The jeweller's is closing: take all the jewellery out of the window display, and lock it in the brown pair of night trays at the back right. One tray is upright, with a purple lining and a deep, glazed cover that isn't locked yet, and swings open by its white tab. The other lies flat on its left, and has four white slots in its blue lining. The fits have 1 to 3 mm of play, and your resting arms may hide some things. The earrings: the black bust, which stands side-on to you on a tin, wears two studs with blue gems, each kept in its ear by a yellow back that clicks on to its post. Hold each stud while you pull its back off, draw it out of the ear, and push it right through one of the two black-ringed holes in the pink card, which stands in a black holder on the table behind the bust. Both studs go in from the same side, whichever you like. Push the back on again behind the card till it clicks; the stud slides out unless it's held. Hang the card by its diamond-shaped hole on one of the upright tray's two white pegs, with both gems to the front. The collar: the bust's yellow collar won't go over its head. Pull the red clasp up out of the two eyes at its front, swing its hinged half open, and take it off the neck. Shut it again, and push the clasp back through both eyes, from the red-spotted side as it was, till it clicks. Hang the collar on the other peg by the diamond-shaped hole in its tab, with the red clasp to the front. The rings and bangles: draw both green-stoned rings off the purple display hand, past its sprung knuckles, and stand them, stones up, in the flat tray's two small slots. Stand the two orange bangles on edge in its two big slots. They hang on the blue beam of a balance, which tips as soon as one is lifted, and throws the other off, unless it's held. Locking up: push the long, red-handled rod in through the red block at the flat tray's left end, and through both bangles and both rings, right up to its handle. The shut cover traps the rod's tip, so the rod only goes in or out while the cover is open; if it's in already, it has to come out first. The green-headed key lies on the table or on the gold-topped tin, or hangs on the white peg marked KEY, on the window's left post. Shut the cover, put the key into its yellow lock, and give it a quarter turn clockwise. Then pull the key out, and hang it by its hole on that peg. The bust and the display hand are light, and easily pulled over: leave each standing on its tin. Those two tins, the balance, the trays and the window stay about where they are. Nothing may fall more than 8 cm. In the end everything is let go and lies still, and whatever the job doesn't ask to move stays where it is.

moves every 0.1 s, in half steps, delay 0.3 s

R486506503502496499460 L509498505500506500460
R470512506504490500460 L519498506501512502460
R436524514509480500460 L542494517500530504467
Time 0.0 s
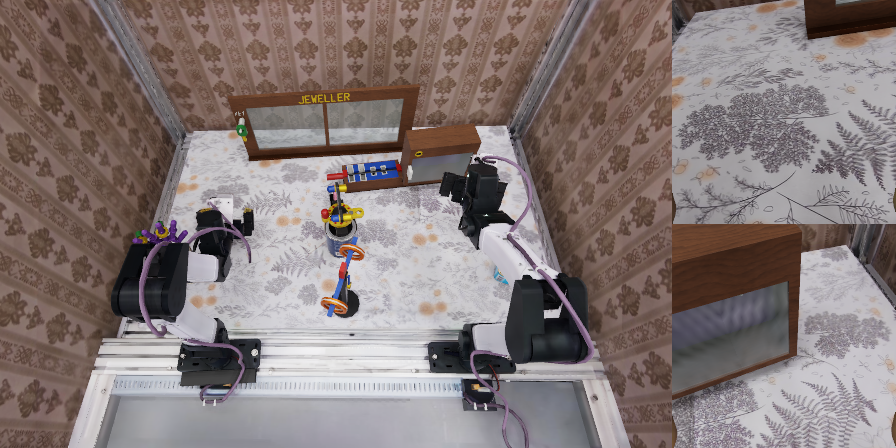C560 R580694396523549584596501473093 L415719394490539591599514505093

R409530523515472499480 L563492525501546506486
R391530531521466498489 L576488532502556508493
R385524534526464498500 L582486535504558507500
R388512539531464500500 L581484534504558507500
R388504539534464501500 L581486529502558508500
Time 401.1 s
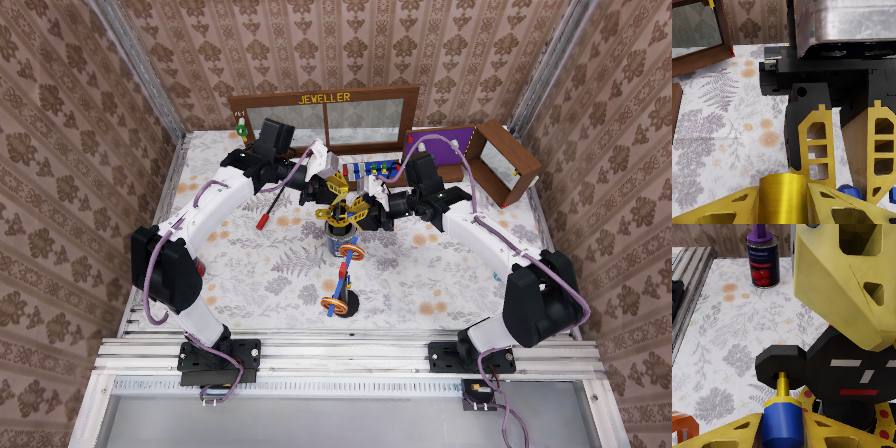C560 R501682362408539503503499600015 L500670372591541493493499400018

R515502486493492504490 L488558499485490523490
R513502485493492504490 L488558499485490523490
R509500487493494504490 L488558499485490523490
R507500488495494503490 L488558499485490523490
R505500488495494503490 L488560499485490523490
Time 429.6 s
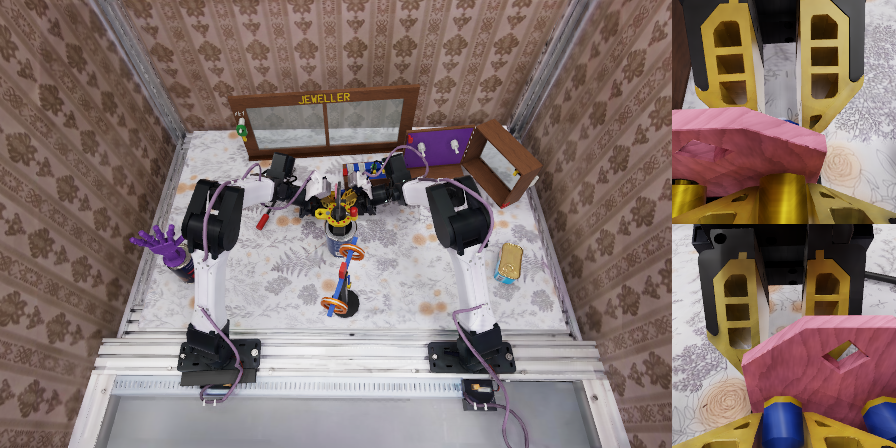C560 R495727400406535498498501600015 L491728400587549500500501400018

R516504510499506498490 L492502497
R516504510499506498490 L492502497
R512504507 L490502498
R510504506 L489502496495498503490
R510504506 L491502495495498503490
R507504505 L491502495495498503490
R507504505 L489502496495498503490
R507504505 L489502496495498503490
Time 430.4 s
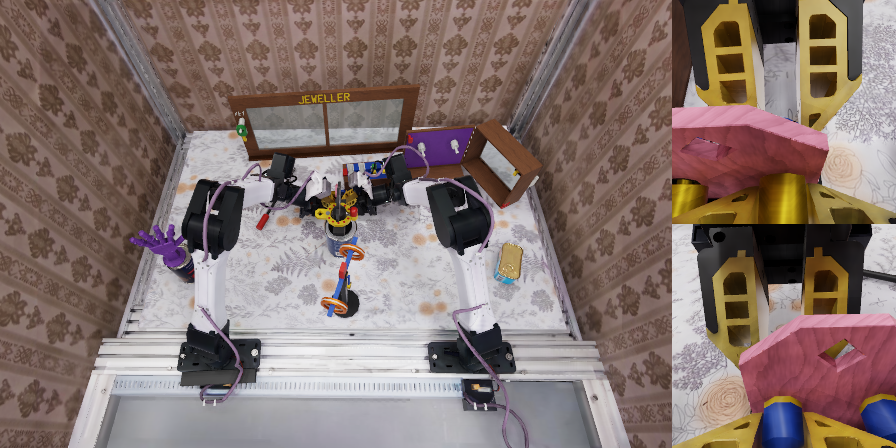C560 R495727400406535498499501600015 L491728400587549500499502400018

R507504505 L489502496495498503490
R507504505 L489502496495498503490
R507504505 L489502496495498503490
R507504505 L489502496495498503490
R507502505 L491502495495498503490
R505502506 L494502496
R505502506 L496500495
R505502506 L496500495
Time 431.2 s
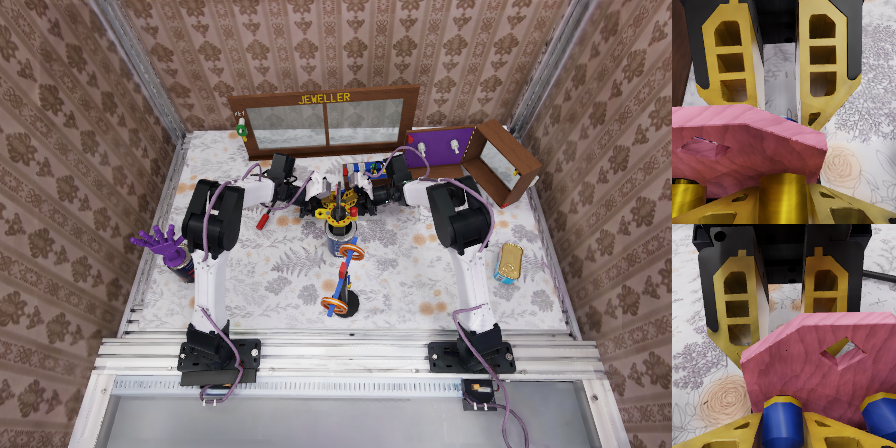C560 R495727400406535498499501600015 L491728400587549500499501400018

R505502506 L496500495
R505502506 L496500495
R505502506 L496500495
R505502506 L496500495
R499502503501502497514 L498500496498500501514
R495500498499500498508 L503500496498500501509
R490500494500498500506 L505500497500502500507
R486496489 L505498502
R482496486499494503500 L502498504
R482494486499494503500 L503498505
R482494486499494503500 L503496505
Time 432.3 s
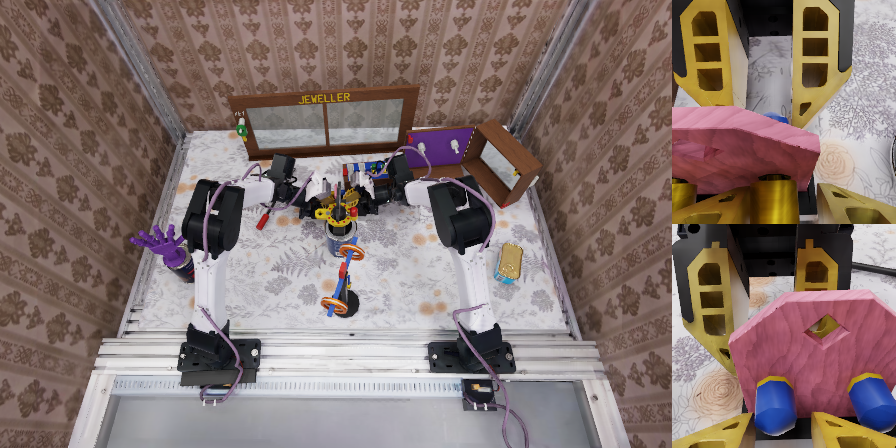C560 R497728401407536500501501600023 L491729399587550499499499400027

R482494486501494502500 L503496505
R482494486501494502500 L503498505
R482494486501494502500 L503496505
R482494486501492502500 L503498505
R482494486502492504500 L503496505
R482492486502492504500 L503496505
R482492486502492504500 L503496505
R482494486502492504500 L503498505
R482494486502492504500 L503496505
R482492486502492504500 L503498505
R482494486502492504500 L503498505
R482492486502492504500 L503496505
R482494486502492504500 L503496505
R482492486502492504500 L503496505
R482494486502492504500 L503496505
R482492486502492504500 L503498505
R482492486502492504500 L503496505
R482492486502492504500 L503496505
R482492486502492504500 L503496505
R480494487502492504500 L503496505
R486494489502494504500 L503498505
R487492491501494502500 L503496505
R496490493 L492494506
R509488496501496502500 L482492509
R516484497 L473490509
R519480497502496504500 L468486507
R521476498503496505500 L468484507504498498500
R519472497503494505500 L474480506
R511468495504492507500 L481478503
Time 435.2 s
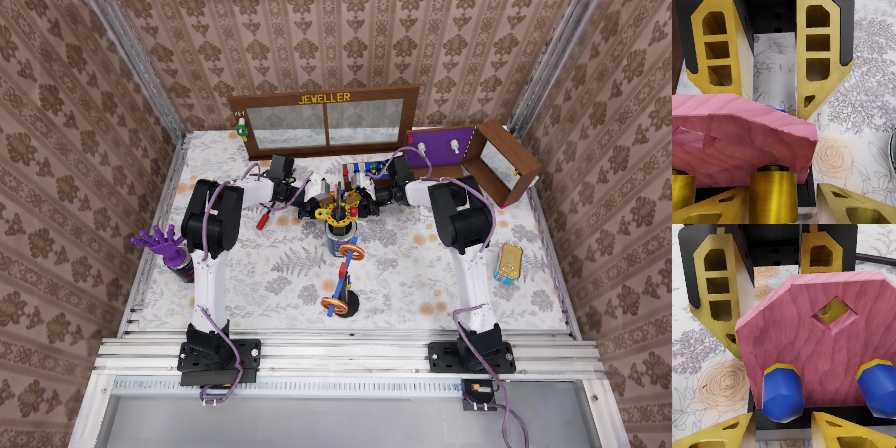C560 R498729401407537500501503600023 L489729399587550499499499400027

R508464494505492506500 L482476500
R508460498506492508500 L479478499
R509458500506494508500 L478478500
R505456502509494509500 L482480500
R499454503509494509500 L488480499
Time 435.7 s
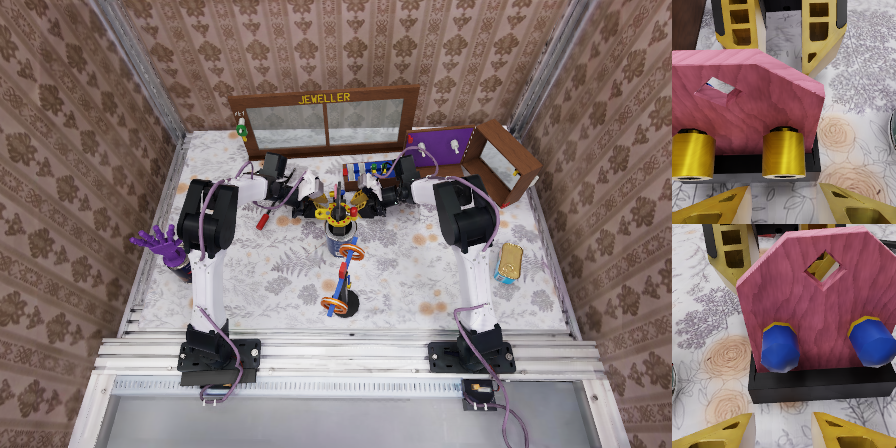C560 R502730400408538499501505600023 L485728400587550500500500400027

R495454503509494509500 L494480501
R492456502508494507500 L496480500
R492456502508494507500 L496480502
R492456502508494507500 L496480502
R491456504509494509500 L496480502
